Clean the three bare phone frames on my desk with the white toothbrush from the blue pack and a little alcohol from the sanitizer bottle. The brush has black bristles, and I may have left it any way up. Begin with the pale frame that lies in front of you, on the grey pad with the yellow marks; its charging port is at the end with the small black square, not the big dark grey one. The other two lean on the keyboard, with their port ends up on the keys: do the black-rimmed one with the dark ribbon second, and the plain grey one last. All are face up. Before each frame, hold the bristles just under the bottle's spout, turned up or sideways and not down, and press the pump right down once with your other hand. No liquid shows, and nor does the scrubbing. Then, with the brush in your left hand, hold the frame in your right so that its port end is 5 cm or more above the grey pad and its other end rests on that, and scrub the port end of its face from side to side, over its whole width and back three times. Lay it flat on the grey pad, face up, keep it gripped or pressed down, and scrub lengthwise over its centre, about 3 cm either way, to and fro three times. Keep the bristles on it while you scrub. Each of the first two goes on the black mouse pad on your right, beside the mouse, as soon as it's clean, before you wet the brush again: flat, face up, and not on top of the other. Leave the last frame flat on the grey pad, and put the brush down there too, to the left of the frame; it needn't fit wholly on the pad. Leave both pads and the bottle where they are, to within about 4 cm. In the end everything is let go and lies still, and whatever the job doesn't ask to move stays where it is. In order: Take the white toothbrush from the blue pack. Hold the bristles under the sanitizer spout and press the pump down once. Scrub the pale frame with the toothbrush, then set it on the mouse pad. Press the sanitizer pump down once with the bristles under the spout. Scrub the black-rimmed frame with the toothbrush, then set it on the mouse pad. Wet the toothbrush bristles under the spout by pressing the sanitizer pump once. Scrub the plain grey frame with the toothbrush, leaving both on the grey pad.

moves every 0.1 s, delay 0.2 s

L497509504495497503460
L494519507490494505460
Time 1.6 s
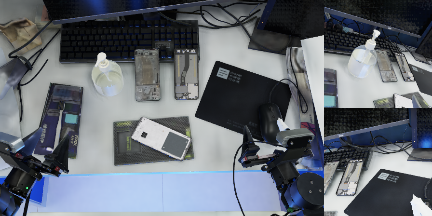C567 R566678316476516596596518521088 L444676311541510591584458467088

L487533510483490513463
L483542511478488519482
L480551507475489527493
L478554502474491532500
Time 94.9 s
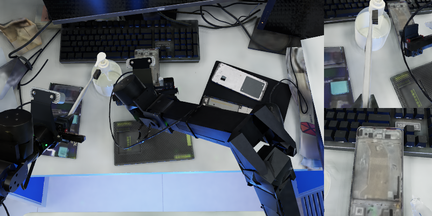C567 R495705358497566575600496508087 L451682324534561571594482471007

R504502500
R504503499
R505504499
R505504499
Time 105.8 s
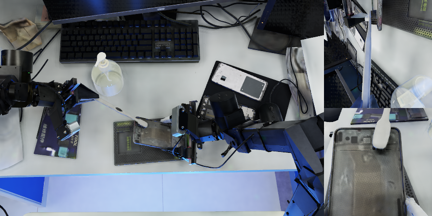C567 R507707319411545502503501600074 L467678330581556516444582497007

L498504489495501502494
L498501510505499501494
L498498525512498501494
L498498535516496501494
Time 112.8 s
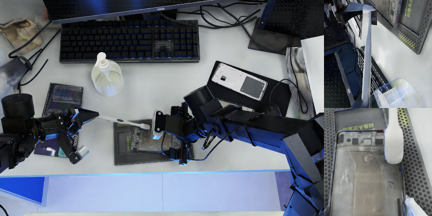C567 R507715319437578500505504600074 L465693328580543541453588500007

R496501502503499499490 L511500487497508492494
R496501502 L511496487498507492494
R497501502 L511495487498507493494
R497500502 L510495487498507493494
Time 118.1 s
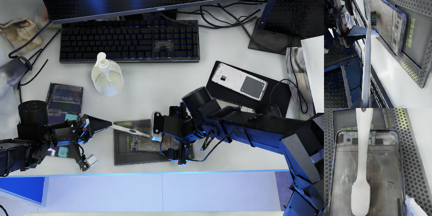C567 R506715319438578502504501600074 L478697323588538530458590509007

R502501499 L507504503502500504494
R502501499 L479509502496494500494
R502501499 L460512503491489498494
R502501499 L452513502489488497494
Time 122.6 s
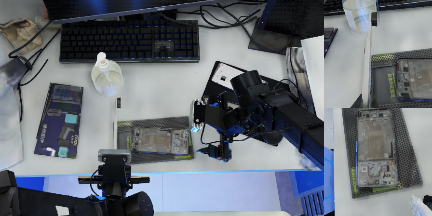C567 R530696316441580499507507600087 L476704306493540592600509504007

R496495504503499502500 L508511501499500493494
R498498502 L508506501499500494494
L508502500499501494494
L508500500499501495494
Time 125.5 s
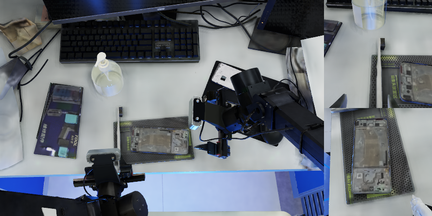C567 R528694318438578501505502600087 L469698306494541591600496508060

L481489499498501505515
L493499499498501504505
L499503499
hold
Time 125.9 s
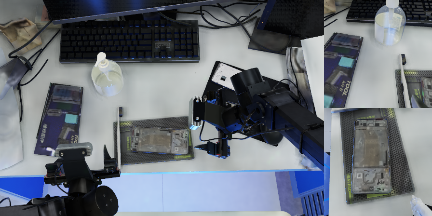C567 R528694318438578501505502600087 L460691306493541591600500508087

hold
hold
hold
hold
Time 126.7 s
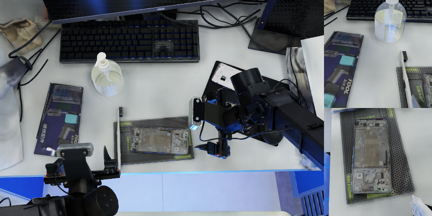C567 R528694318438578501505502600087 L460691306494542591600500507087

hold
hold
hold
hold
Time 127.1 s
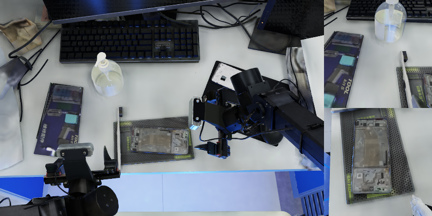C567 R528694318438578501505502600087 L460691306494542591600500507087

done
